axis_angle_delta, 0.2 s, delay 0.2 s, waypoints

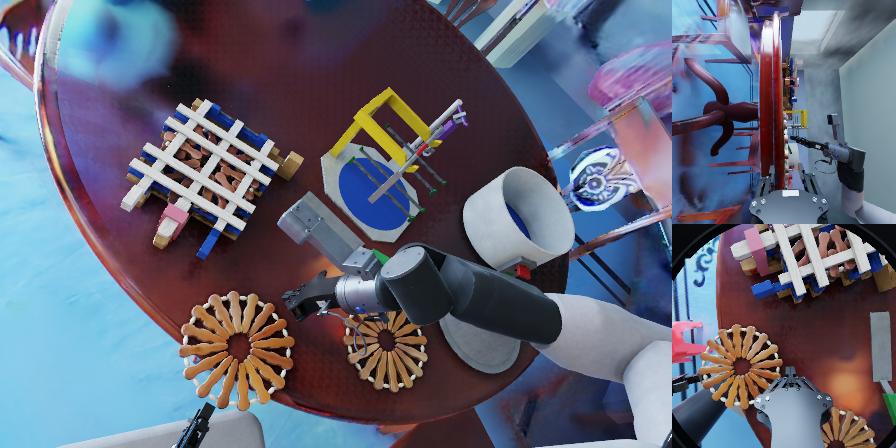R 329 -124 34, 25 18 -95, 59 -81 0, 0. L 183 24 2, 78 -62 0, 0 0 100, 45. Camera 136 197 697, 38 -51 -77, -22 -86 46

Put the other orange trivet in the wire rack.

right position: -1.3 -4.8 1.0; rotation: 0.05 -0.05 -1.00 5.2
left position: 1.5 -1.2 0.0; rotation: -0.98 0.20 -0.03 0.3; gripper: 4.6
